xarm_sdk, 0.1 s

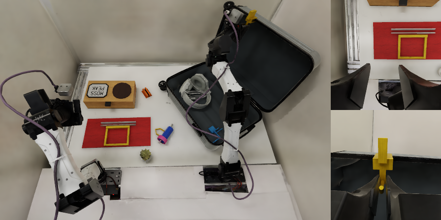R 567 -386 449, 50 -78 38, -85 -52 6, 10. L 192 369 278, 67 3 -74, 3 -100 -1, 51. Camera -180 5 950, 52 -2 -86, -2 -100 2
right.set_servo_cartesian([567.0, -386.2, 449.3, 8.1, -67.1, 113.8])
right.set_gripper_position(96)
left.set_servo_cartesian([191.5, 369.1, 278.2, -179.4, -42.1, 1.4])
left.set_gripper_position(498)

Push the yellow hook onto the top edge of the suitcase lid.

right.set_servo_cartesian([566.6, -396.5, 454.3, 10.8, -66.9, 110.3])
right.set_gripper_position(0)
left.set_servo_cartesian([191.4, 369.3, 278.1, -179.3, -42.1, 1.4])
left.set_gripper_position(507)
